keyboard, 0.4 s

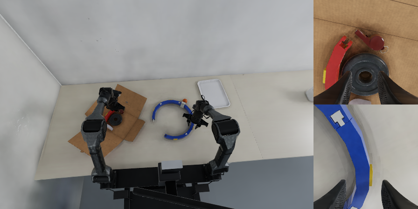R 242 1015 403, -7 98 -17, 90 -1 -44, 44. L -285 980 504, 0 100 2, 95 1 -31, 32. Camera 1070, 0 87 49, 100 0 0

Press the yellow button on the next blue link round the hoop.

R> f19 w1 L> d45 w1 i1 q8
